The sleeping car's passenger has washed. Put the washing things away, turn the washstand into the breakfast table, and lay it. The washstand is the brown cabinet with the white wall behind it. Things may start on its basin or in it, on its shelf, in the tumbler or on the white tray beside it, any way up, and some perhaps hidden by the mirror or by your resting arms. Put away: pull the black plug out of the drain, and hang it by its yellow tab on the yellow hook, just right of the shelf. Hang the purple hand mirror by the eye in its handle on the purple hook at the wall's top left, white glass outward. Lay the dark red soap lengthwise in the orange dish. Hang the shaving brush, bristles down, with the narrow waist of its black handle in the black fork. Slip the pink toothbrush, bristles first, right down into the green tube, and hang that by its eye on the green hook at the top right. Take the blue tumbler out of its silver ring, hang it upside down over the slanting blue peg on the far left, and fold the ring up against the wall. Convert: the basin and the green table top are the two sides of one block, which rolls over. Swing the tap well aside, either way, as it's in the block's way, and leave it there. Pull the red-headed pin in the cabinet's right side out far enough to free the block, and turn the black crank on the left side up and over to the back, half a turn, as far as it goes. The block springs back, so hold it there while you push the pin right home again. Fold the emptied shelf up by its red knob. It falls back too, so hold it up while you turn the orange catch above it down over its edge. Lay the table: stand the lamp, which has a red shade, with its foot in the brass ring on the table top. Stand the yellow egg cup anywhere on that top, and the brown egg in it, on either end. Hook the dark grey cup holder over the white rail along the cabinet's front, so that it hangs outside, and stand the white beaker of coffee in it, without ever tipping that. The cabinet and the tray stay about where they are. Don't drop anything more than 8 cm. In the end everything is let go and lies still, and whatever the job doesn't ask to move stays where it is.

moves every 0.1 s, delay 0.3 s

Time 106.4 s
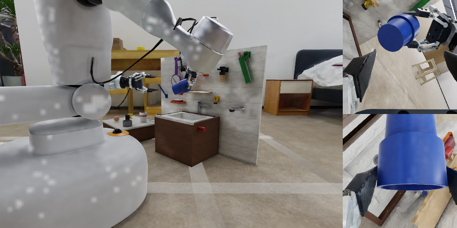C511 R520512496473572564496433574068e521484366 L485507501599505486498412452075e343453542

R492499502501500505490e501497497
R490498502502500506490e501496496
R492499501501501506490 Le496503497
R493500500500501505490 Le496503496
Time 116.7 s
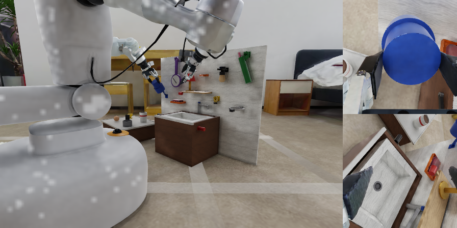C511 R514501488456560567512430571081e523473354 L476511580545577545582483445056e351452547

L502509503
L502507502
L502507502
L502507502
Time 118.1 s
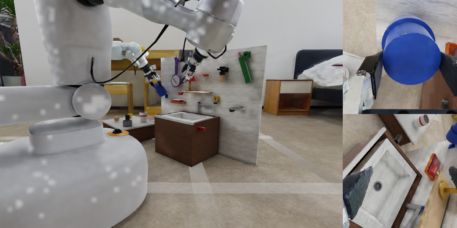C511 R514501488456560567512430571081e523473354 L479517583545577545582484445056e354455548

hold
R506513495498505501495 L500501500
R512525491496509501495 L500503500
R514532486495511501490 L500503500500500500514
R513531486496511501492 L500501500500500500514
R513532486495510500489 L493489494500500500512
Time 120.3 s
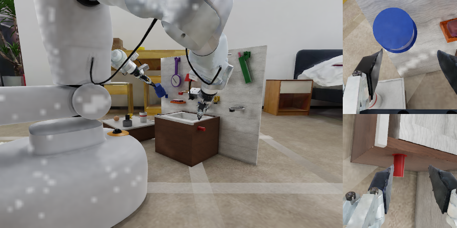C511 R538549469497575566557447563036e511474338 L472513570559554560557525422060e342447543

L496515492514510504495
L495517493514510504500
L496515493514510504500
L495517493514510504500
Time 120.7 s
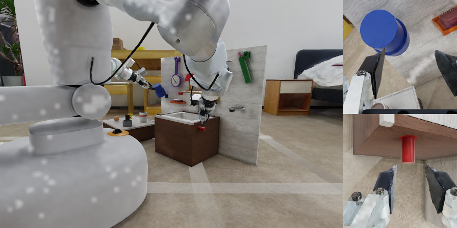C511 R541555467501577564562449560031e510476338 L472516566567543561542545421055e341447543

L496517492514511503495
L496520491514510504495
L497523490515510504494e501515497
L498524489515510504500e501517497
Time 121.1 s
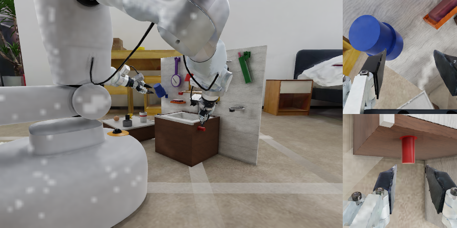C511 R541555467501577564562449560031e510476338 L471521561577531557526565429052e341449542

L498526490515509504495
L499526488515510503500
L499530485514510504500
L500532485515510504500
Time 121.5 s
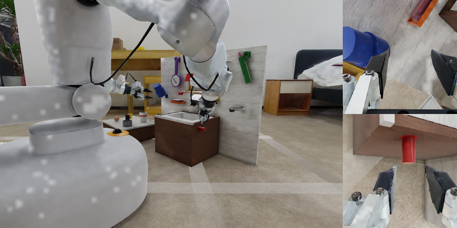C511 R541555467501577564562449560031e509476338 L472529555584522550513581443046e342455541

L501532484515510503495
L500534485515509503495
L499522493509505503500
L499519494507504503500
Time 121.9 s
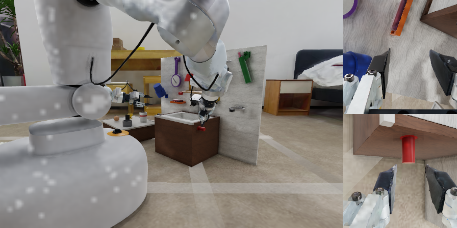C511 R541555467501577564562449560031e509476338 L473539547590515540502592461042e345462541

L501518491510506502500
L501520491509506502500
L500512497505503501500
L501509498505502501495
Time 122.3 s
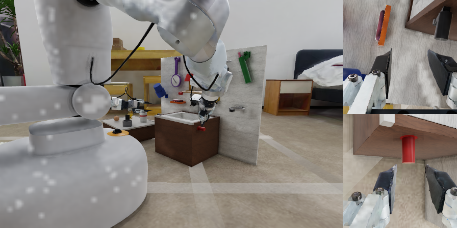C511 R541555467501577564562449560031e509476338 L473548542593513533495596474039e348468540

L502509496506503501495
L501509496505503501500
L501508498504502500500e500507496
L501507498503502500500e500507496
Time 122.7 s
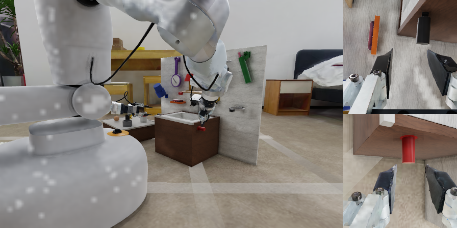C511 R541555467501577564562449560031e509476338 L473552540595513530493598481037e349471539

L500508498503502501500
L500507499504502501500
L501507498503502501500
L501504499
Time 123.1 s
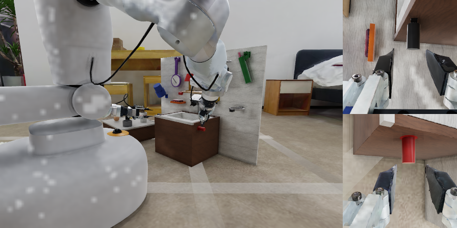C511 R541555467501577564562449560031e509476338 L473555538596512526491599487035e350473538

hold
hold
hold
hold
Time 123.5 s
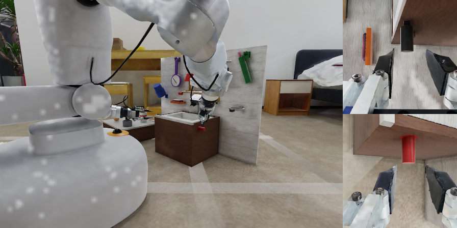C511 R541555467501577564562449560031e509477338 L474557537596512525490599490035e351474538

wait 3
R500507505 L508501503
R500513511 L516502505
R499509509 L512500504
R499508508 L510500504500500499495
R501509508 L511502504500500500495
R499509510 L513500504500499500495
R499504507 L508499504
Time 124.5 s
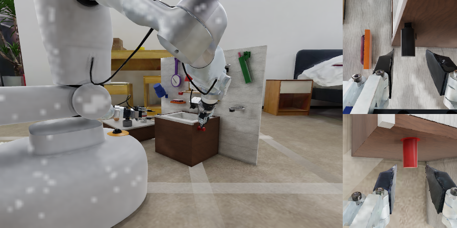C511 R541559470501577564562449560031e509480341 L478557538596512524490599490034e353476538

R499504505501499500495 L506500503
R500505505500499499495 L506501503
R500506506500500500495 L508500503
R499504507 L508500503
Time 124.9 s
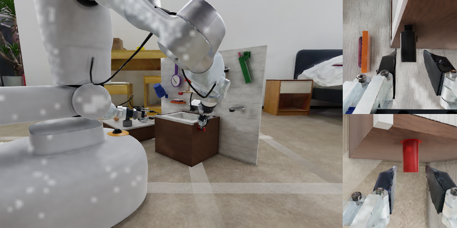C511 R541562472501577564562449560030e509482344 L482558539596512525490599490029e355478538

R500505505 L507500504
R500504505 L506500503
R500502503500500499495 L503499502500500499495
R499499502500499499495 L501499501500500499495
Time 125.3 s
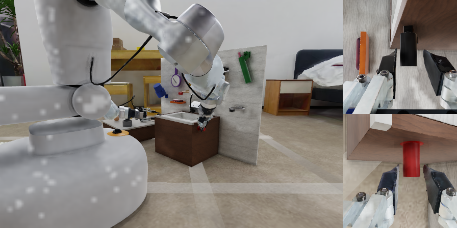C511 R541564474501577564562450560025e509484346 L485558540596512525490599490029e357479538

R499498501501499500495 L500500501500500500495
R499498502501500500495 L500499500500500500495
R500499501500500500495 L500499500500500500495
R500500500500500500495 L500499500500500500495
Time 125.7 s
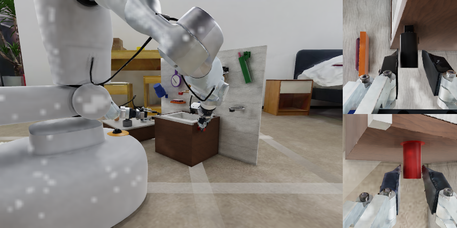C511 R541565475501577564562449560021e509485346 L486558540596512525491599490025e357479538

R500499500500500500495 L500499500500500500495
R500500500500500500495 L500500500500500500495
R499500500500500500508 L500501500500500500495
L499501500500500500495
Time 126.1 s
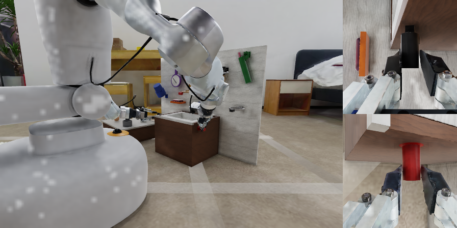C511 R541565475501577564562449560019e509485346 L486558540596511525491599490020e357479538

L499501500500500500495
L500501500500500500508
hold
hold
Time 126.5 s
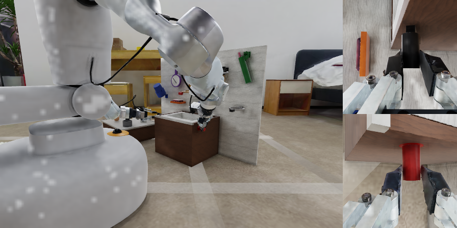C511 R541565475501577564562449560019e509485346 L486558540596511525491599490019e357479538

hold
R504500496
R507500493
R510500490
R510501491
